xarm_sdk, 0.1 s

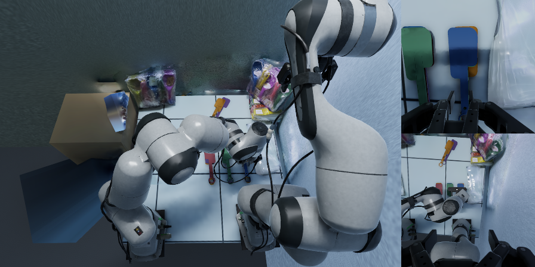R 271 -321 614, 0 0 -100, 0 -100 0, 90. L 252 -248 44, -3 1 -100, -1 -100 -1, 29. Camera -171 4 1183, 48 -2 -88, -7 -100 -1
right.set_servo_cartesian([270.8, -320.6, 614.1, -179.8, 0.2, 0.2])
right.set_gripper_position(850)
left.set_servo_cartesian([252.3, -247.9, 44.4, -179.7, 1.6, -0.8])
left.set_gripper_position(276)

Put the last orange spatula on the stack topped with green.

right.set_servo_cartesian([270.8, -320.5, 614.0, -179.8, 0.2, 0.1])
left.set_servo_cartesian([308.2, -223.5, 67.4, -179.6, 1.1, -5.3])
left.set_gripper_position(275)
